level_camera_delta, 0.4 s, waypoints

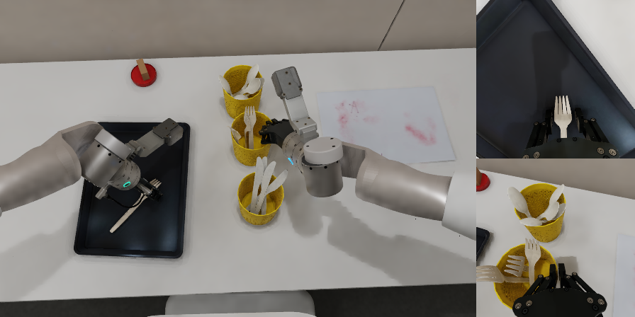R 71 749 383, -25 71 65, 94 2 34, 5. L -199 836 266, 9 99 11, 79 0 -61, 36. Camera 852, 0 93 38, 100 0 0

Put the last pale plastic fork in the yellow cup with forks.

R500500500500500500495 L500501500501500499464
